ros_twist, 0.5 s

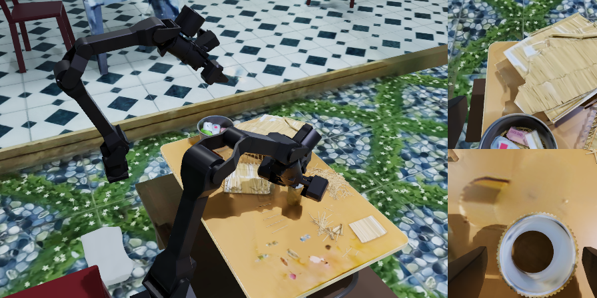R 438 -81 56, 40 25 -88, 52 -85 0, 58. L 353 251 279, 75 1 -66, 1 -100 -1, 86. Camera -88 -734 839, 33 71 -62, 91 -42 0

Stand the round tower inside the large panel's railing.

right_twist: {linear: {x: 0.004, y: 0.004, z: -0.011}, angular: {x: 0.00, y: 0.00, z: 0.00}}
right_gripper: {position: 0.051}
left_twist: {linear: {x: 0.000, y: 0.000, z: 0.000}, angular: {x: 0.00, y: 0.00, z: 0.00}}
left_gripper: {position: 0.086}
